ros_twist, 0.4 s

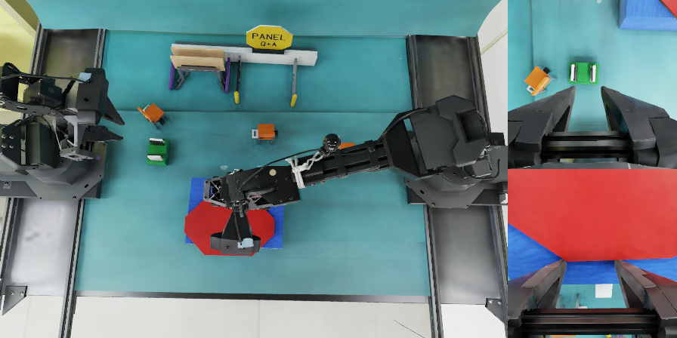R -88 25 96, 8 -1 -100, 5 100 0, 49. L 18 269 223, 0 -49 -87, -100 0 0, 25. Camera -205 1 869, 22 0 -97, 2 -100 0

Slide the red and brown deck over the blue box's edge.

right_twist: {linear: {x: -0.016, y: 0.008, z: 0.004}, angular: {x: 0.00, y: 0.00, z: 0.00}}
right_gripper: {position: 0.049}
left_twist: {linear: {x: 0.000, y: 0.000, z: 0.000}, angular: {x: 0.00, y: 0.00, z: 0.00}}
left_gripper: {position: 0.025}
